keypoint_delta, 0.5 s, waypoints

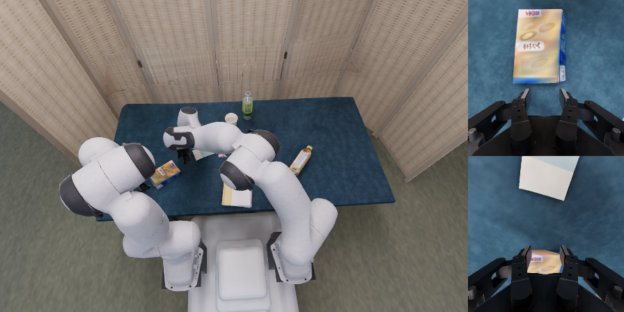R -302 1113 623, -27 94 -22, 63 0 -77, 44. L -474 1112 481, 27 94 22, 63 0 -78, 44. Camera 1174, -2 87 50, 100 2 0

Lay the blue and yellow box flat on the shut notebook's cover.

R487509497500500499501499500 L495512502502500496496501502
